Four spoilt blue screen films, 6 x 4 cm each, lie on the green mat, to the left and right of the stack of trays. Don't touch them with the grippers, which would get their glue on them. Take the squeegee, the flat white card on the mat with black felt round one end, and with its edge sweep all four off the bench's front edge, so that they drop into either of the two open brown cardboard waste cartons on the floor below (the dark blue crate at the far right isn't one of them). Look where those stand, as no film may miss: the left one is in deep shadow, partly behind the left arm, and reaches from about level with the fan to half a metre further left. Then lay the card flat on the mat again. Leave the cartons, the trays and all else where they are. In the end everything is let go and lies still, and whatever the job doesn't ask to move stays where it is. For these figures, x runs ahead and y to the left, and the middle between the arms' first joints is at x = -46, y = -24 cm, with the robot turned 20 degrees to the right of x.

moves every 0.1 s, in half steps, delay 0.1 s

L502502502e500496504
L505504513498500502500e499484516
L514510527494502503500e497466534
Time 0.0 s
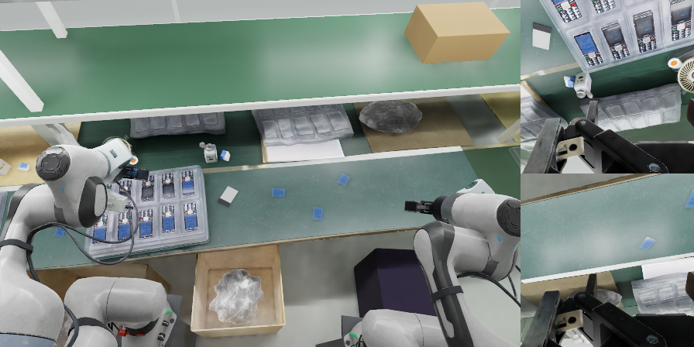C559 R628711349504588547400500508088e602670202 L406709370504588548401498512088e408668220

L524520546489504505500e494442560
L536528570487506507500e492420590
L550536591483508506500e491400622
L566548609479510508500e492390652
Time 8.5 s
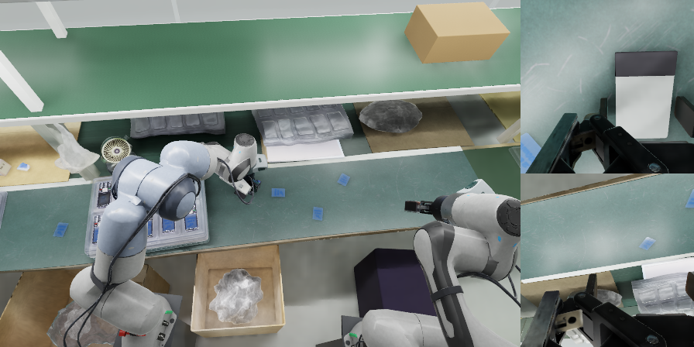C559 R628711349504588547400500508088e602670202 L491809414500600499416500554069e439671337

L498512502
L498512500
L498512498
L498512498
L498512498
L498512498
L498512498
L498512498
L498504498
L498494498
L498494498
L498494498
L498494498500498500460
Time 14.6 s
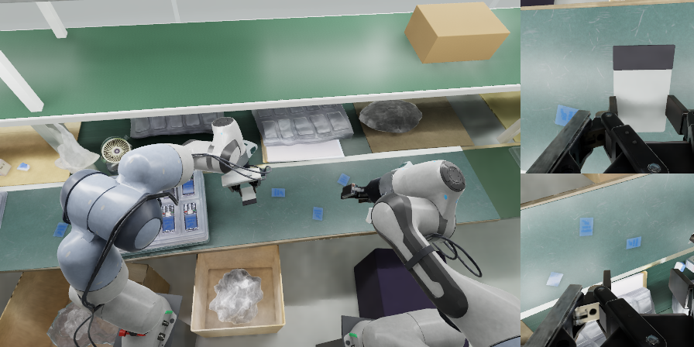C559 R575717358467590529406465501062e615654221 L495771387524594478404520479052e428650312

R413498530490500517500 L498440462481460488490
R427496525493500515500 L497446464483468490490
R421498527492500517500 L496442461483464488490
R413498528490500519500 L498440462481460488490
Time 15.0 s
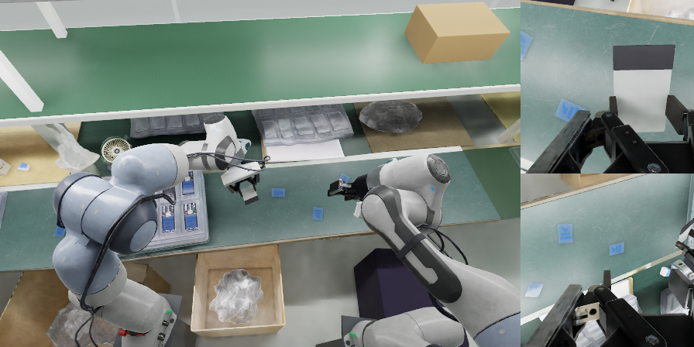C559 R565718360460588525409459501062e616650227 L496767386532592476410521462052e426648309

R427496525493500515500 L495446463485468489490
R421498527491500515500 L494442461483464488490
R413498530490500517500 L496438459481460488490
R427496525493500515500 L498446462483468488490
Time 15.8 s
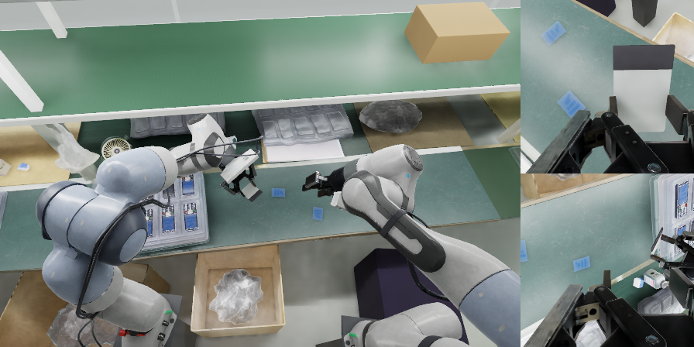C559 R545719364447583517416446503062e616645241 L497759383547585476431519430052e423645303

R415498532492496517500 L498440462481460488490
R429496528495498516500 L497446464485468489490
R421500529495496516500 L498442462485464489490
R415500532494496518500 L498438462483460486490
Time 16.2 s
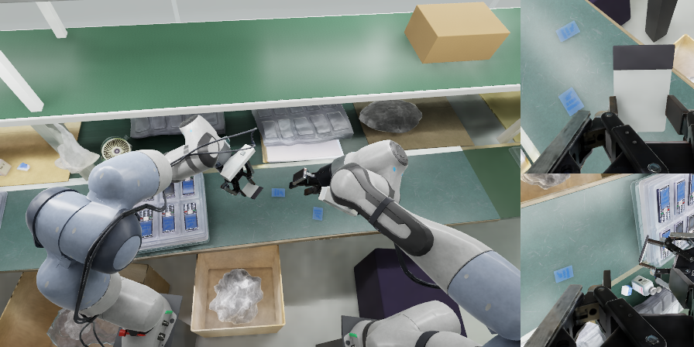C559 R535720366442581513419441505062e614643248 L497755382553582478443515419052e421644299

R429498528497496516500 L497446466487468489490
R425502529497496516500 L495444465485464487490
R419504531494496518500 L497442466483458486490
R415508530494496518487 L497440468481454486490
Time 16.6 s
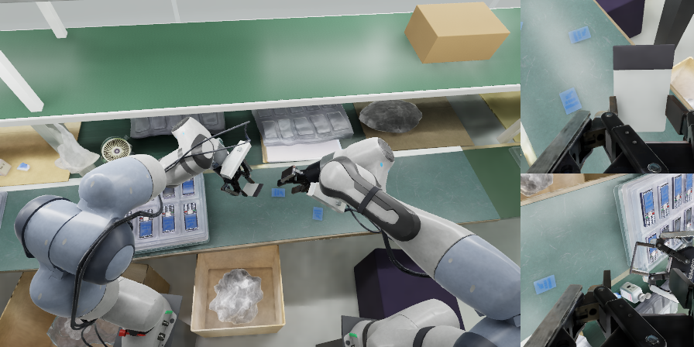C559 R524721368436576509424435506062e611642256 L497750380560578482460510409052e419643293

R415512530497496516487 L495440467483452486490
R423520529497496512487 L495444469487458489490
R431524526499496510500 L493450469489464489490
R440528523501498506500 L495458471493472491490
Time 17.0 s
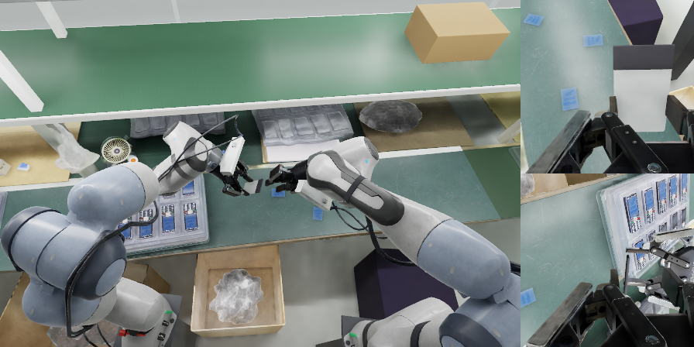C559 R514724370431572505428431507049e607641263 L497744378567574488480502402052e417642287

R448526521 L496464476497480492490
R458518516 L498472480499486494490
R462514515 L500476482501490494490
R467510513 L500478482501492494490
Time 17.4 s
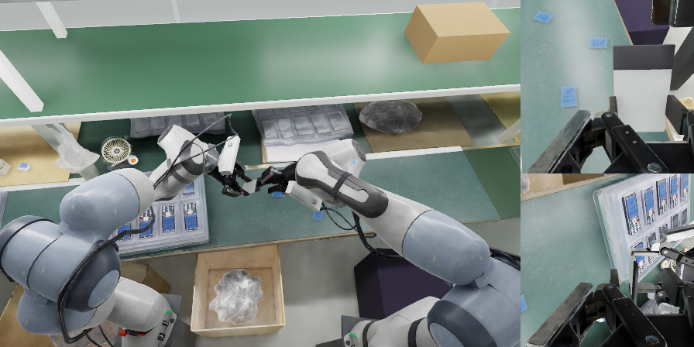C559 R508729371431572505428431507049e603642269 L497742377569572491489499401052e416642282

R469508513 L502478482501494494490
R473506514 L502478482502494496490
R473506514502500504491 L499478484
R473506514502500504491 L499482488
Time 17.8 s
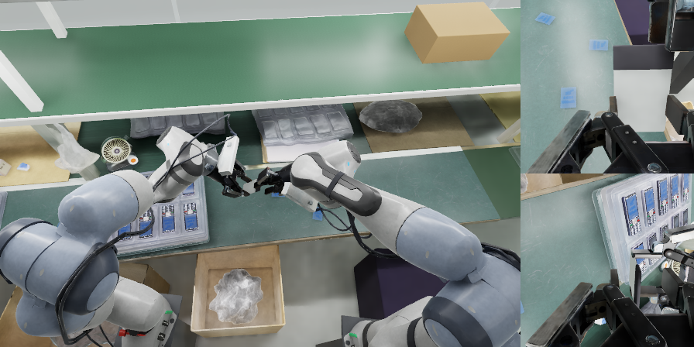C559 R506731371431572505428431507049e602642271 L497741376570571493491499400052e416642281

R473506514504500504491 L497488492
R475506512504500504490 L496496498
R477504512504500504490
R481500510504500504491 L501504506
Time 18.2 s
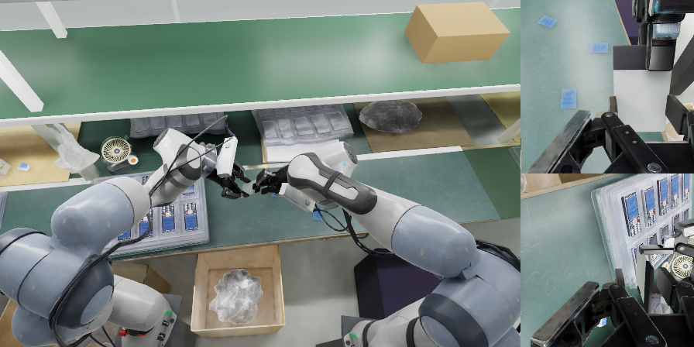C559 R504733372431572505428431507036e600642272 L496739374570571495492500400052e415642276

R483496510 L503504506
R485494511 L505504507
R485494511 L505504507
R485494511 L505504507
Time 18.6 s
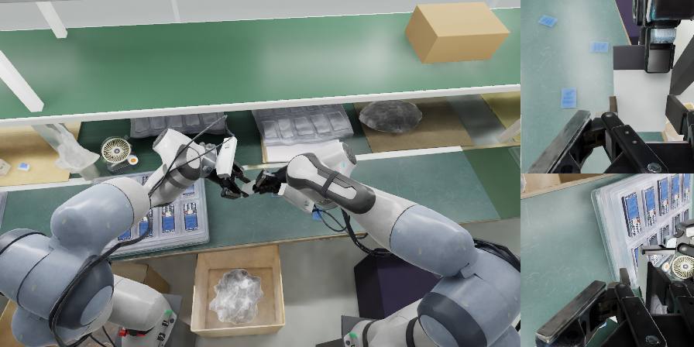C559 R503733372431572505428430507030e600642273 L496739374570571495492500400052e415642276

R487496509 L505504507
R491498507 L505504507
R496500504 L503504506
L503504506
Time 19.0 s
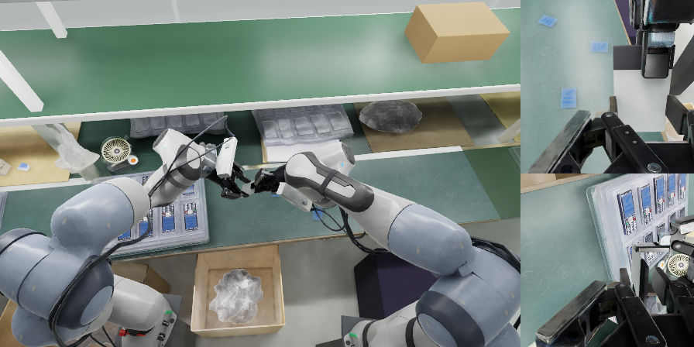C559 R502733373429571506430429506030e599642273 L496739374570571495492500400052e415642276

L503502506
L503500506
L504498504
hold
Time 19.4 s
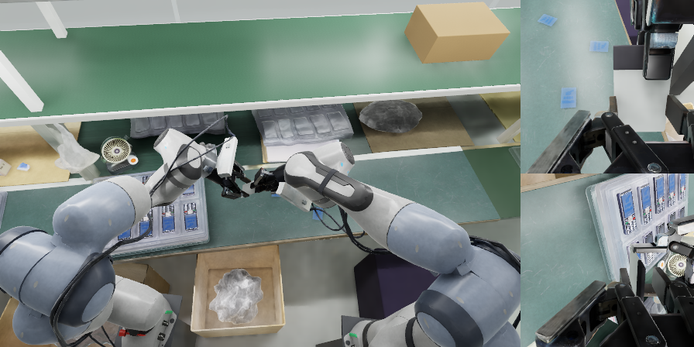C559 R501733373429571506430429506030e599643274 L497739375570571494492500400052e415642277

hold
hold
hold
hold
R502498498500500500470
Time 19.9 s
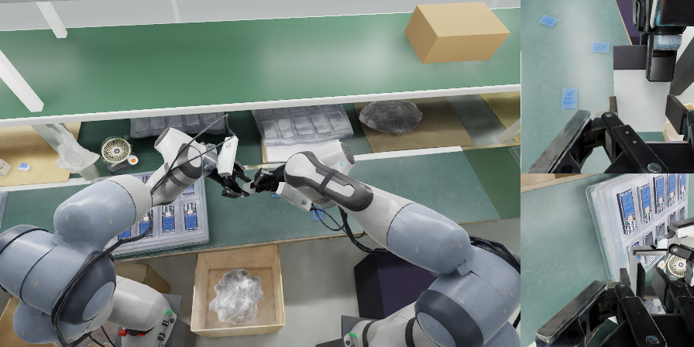C559 R501733373429571506430429506030e599643274 L497739375570571494492500400052e415642278

R502498498500500500470
R502498498500500500471
R502498498500500500484
hold
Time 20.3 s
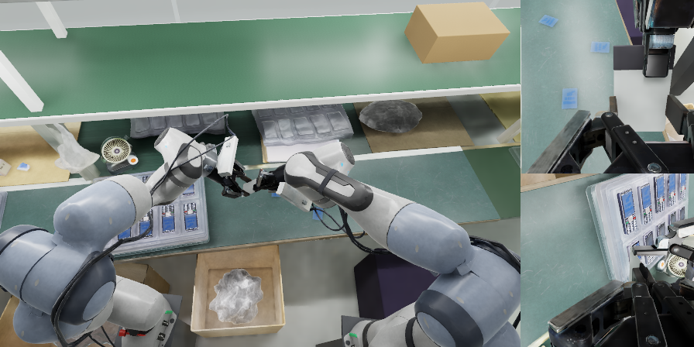C559 R501733373429571506430429506004e599643274 L497739376570571494492500400052e415642278

hold
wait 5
L498500496500502500529
L500500496500502500529
L500500496500502500529
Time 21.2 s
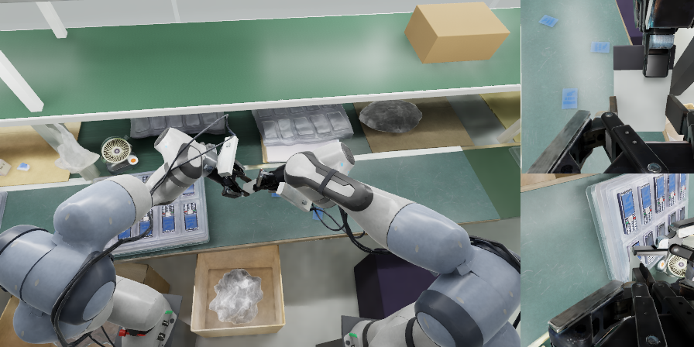C559 R501733373429571506430429506004e599643274 L497739376570571494492500400055e415642278

L498500498498500500523
L498500498498500500511
hold
hold
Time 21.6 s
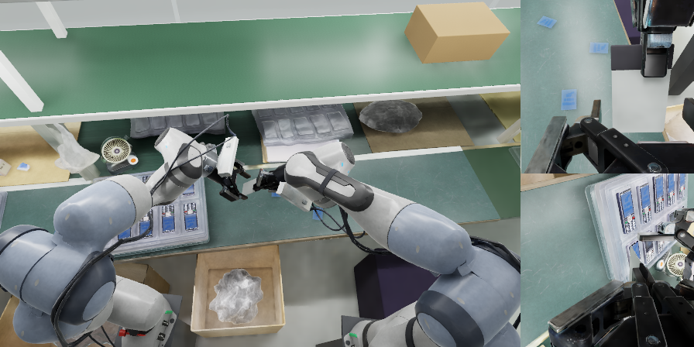C559 R501732373429570506430429506004e599642273 L497739375570571494491500400081e415642278

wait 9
R506506505500498498496e498500504
R520516524507496493496e495502512
R544534550516490483496e489506527
R574556585525484472496e482510545
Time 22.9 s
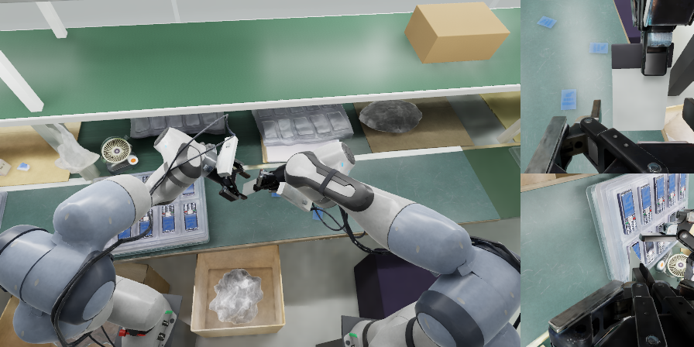C559 R502733373430571506429430504004e599643274 L497739375571571494491500400081e415642278

R604578618532478463496e476514566
R629598648536472453497e470522590
R649612672539466447496e466530611
R668620684542460442497e468540626
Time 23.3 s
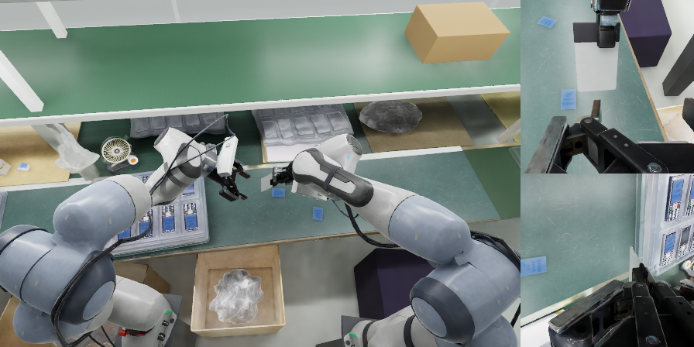C559 R517740383441580509420442489004e599643277 L497739375571571494491500400081e415642278

R617592643528470458497e474534604
R628594640526466456496e484540609
R650598640527458450497e492546612
R687608650527448442497e503556619
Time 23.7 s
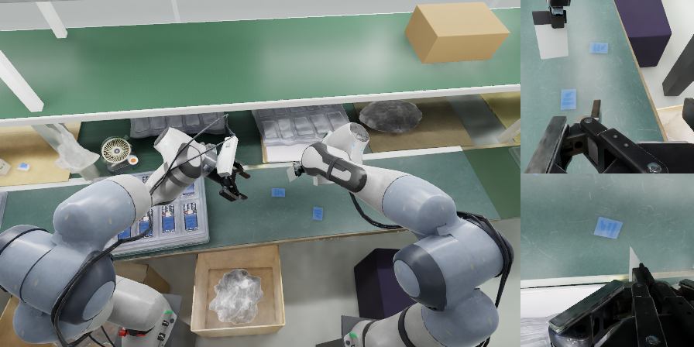C559 R544756404464592515411471464004e597647291 L497739375571571494491500400081e415642278

R713616650524444440496e515564626
R652590614516460457496e511554601
R649590606512458459497e517558598
R650588596508454457497e524560593
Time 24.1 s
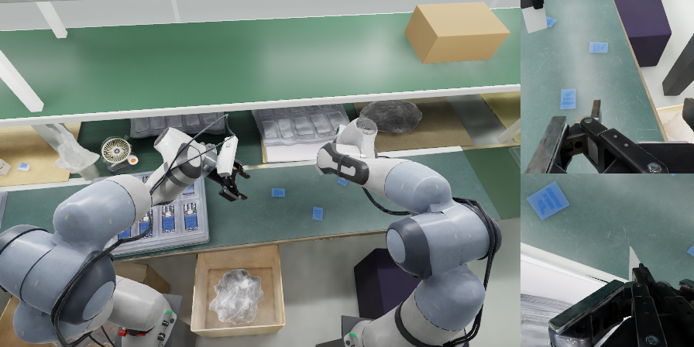C559 R575769420486597518418499442004e599653304 L497739375570571494491500400081e415642278

R666588592506450454497e532564591
R669590586504452456497e536566588
R650584574501456464496e537564580
R615572563501464472497e530558567
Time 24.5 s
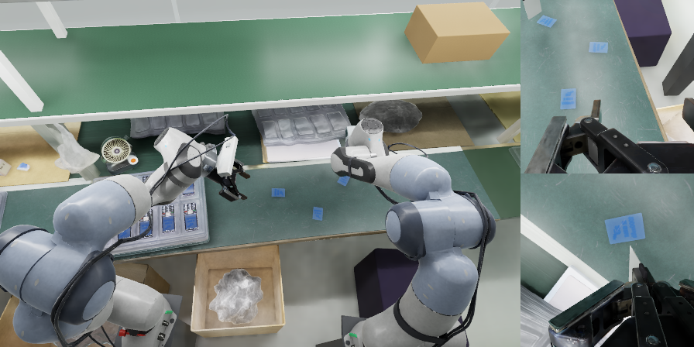C559 R600780428505598518436517425004e604659313 L497739375570571494491500400081e415642278

R572552551502472480497e519546550
R532534543503482488497e511534535
R507520535505488494497
R495514530504492496497
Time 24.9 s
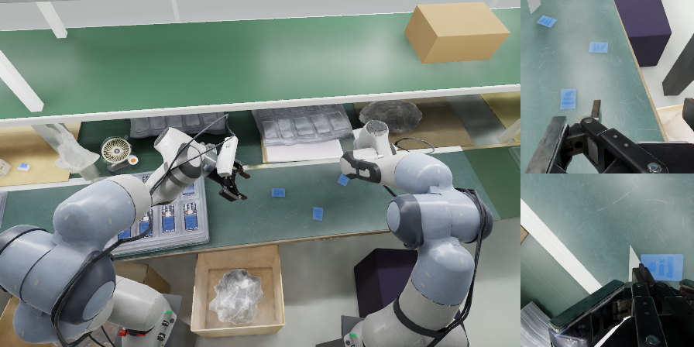C559 R613786432512598518446522419004e607663319 L497739375570571494491500400081e415642278

R495514528504492498496
R496514526504494498497
R498516524504494498496
R498516522
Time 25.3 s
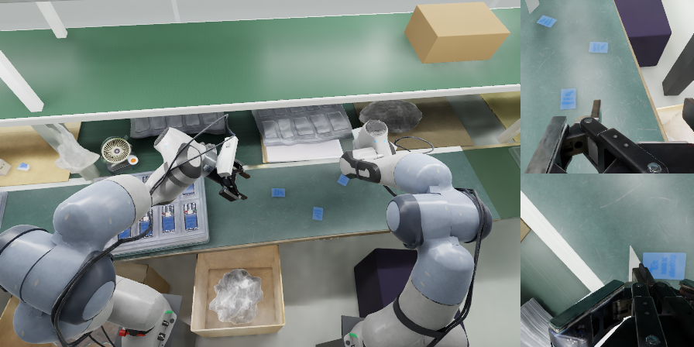C559 R613786433512597519447522418004e607664319 L497739375570571494491500400081e415642278

R501514516
R501510510
R501502506
hold
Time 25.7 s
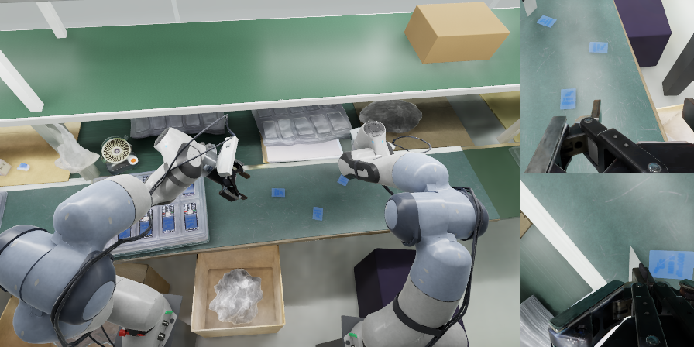C559 R612789436513597520449524417004e607666321 L497739375570571494491500400081e415642278

R500494498
R500496496
R499496494
R501496494
R501496494
R501496494
R501496494
R501496494
R498500496
R496502496498498500497
R494506497498496500497
R494512499
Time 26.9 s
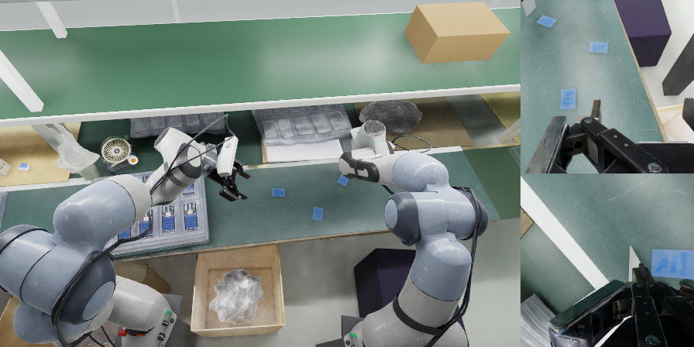C559 R612788436512597521450524417004e607666322 L497739375570571494491500400081e415642278

R496516500
R498522500
R500526500
R500528500
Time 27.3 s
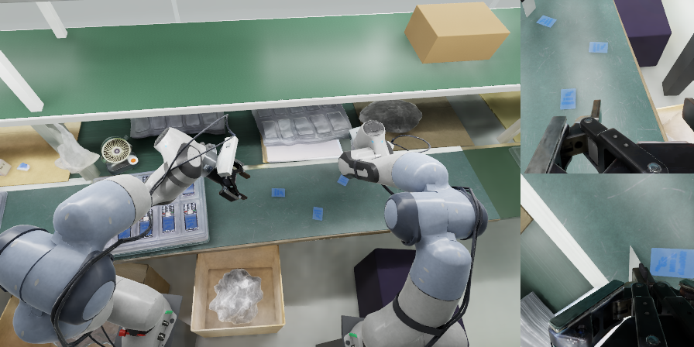C559 R612789436512597521451524416004e607666322 L497739375570571494491500400081e415642278

R500528502
R500528504
R500526504
R499526506
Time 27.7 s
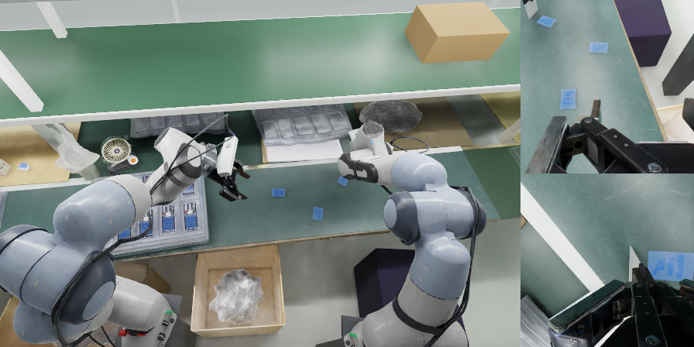C559 R612791435512597519451523416004e607667322 L497739375570571494491500400081e415642278

R499522508
R499522508
R499518508
R499516508
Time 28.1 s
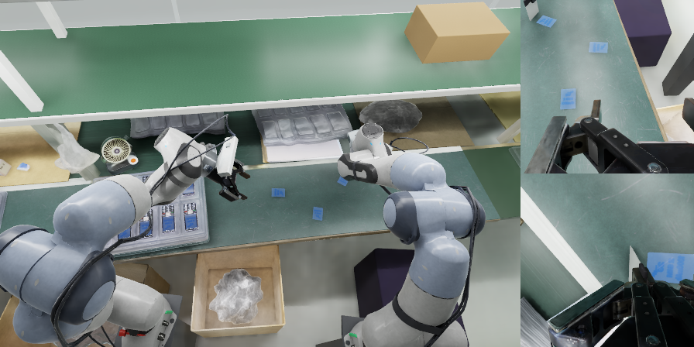C559 R612792435512597519451523416004e607668323 L497739375570571494491500400081e415642278

R499514508
R501514508
R501514508
R501512508
R501512508
R499512508
R499512506
R499512506
R499512506
R499512506
R499512506
R500514504 L498500502502500498500
R498514504 L496500502506502499500
R493512493 L490500501513504495500
R489512485500500502497 L484502503519508492500
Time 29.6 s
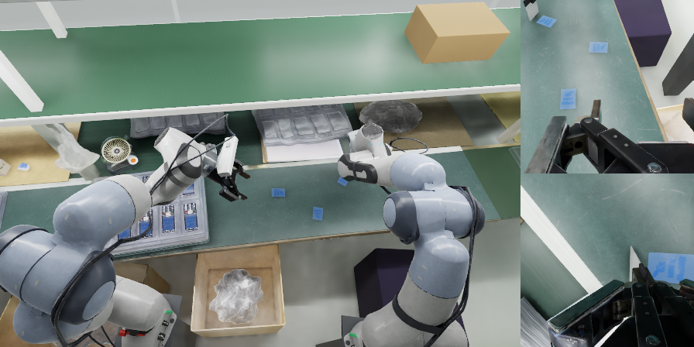C559 R612793436512597520451523416004e607668323 L497739375570571494491500400081e415642278

R482506472 L476502504529512487500
R478502460498500504497 L468502503538514483500
R469500443 L462502500544514480500
R463496426494500503497 L458498496550516479500
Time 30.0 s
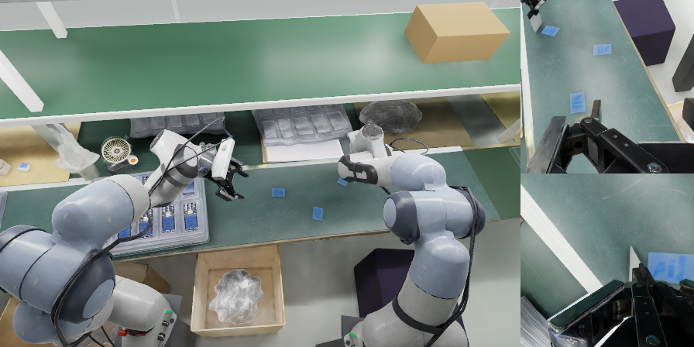C559 R611793435512597521451524416004e607667323 L494740377573568496484512402081e414642278

R456496412494500503497 L454496494552516477500
R451494399492502501496 L455494492554516477500
R450494393492504501496 L455492492554516477500
R450494389492504501496 L457492490554516477500
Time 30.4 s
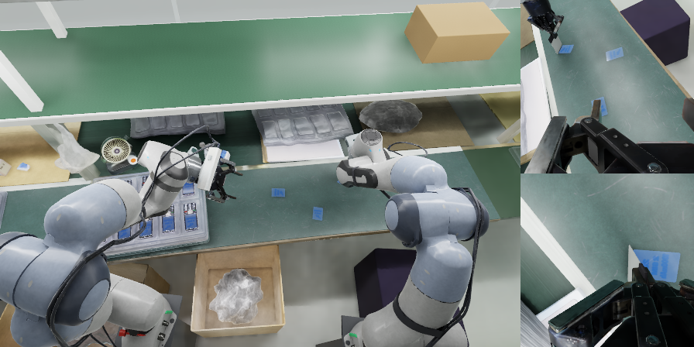C559 R608793430511597521452524415004e607665320 L488742378579561504477537410081e412642276

R455496397494504501496 L459490490552518477500
R458500406494504499496 L461488490552518477500
R465502420494504499496 L461486490553518475500
R470506433494504499496 L461486492555518475500
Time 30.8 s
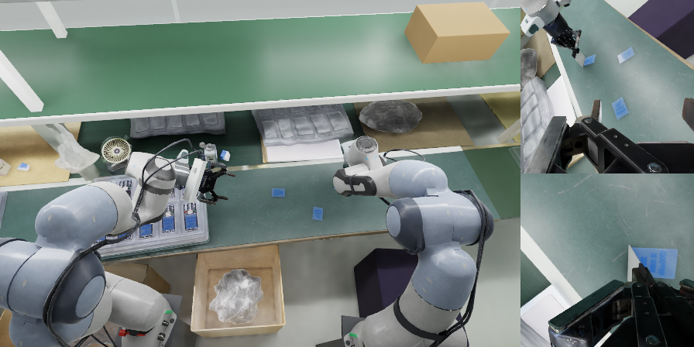C559 R602793422510597521452523415004e605661316 L482742378585551509472559425081e410642275

R479502444494504499496 L460488494555518475500
R484498452494504499496 L458490498553516475500
R486490457494504499496 L457494504553516475500
R488482459494506499496 L455498508553516475500
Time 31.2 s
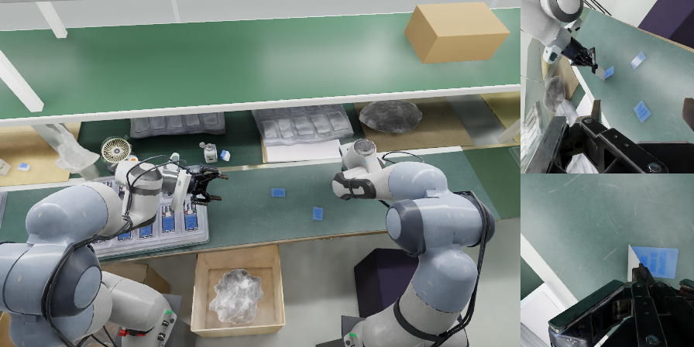C559 R601793420510597521452524415004e604660314 L477741376591541510471577443081e408642275

R492474459494512499496 L457504514553516475500
R494466461494516497496 L456510516553516475500
R500464462494528495496 L456512518552516477500
R507462463497536494496 L456510522552516477500
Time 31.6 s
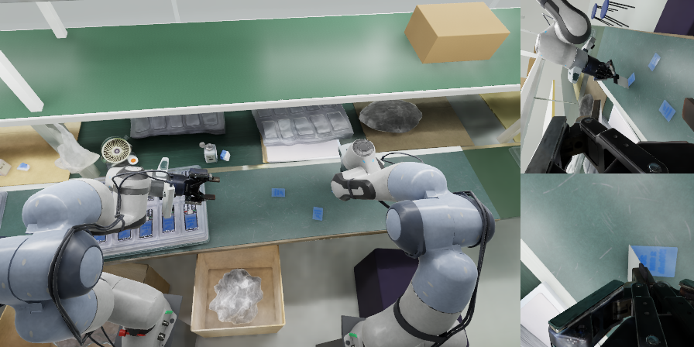C559 R599793418510597520449523417004e604659314 L471740375596526508477593470081e407642281

R513466463499544492496 L454510524552516479500
R515468463499550492496 L452512524552518481500
R518472461499554492496 L450514521552520481500
R517474463499554492496 L450514519552520481500
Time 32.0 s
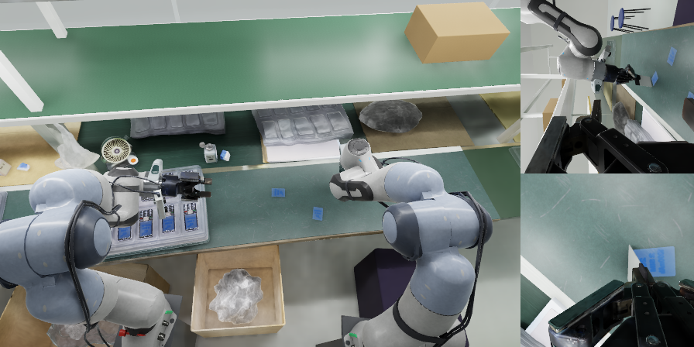C559 R600791417516597519437524426004e601658313 L466740375599515505485599492081e407642291

R517472465501556490496 L450514519550520481500
R517472469501556490496 L452514518548518482500
R514470475501540492496 L464514517533512487500
R514470477501540492496 L468512515529510489500
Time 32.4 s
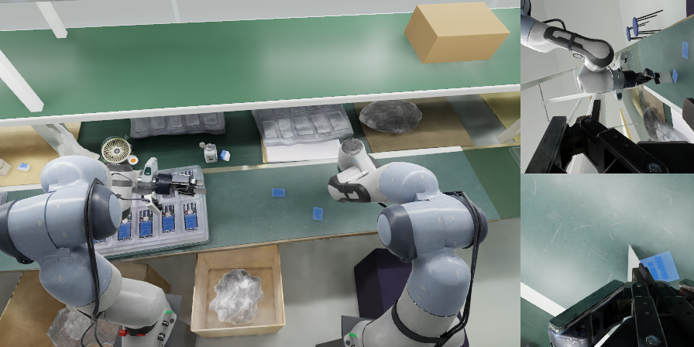C559 R602792413523596514419527448004e598658312 L460741376600505496496598518081e408645304

R516472477501544492496 L473508512527508488500
R518472476501552492496 L475504510525506490500
R516474477501554490496 L475504508521504492500
R516476477501554490496 L479504508515502493500
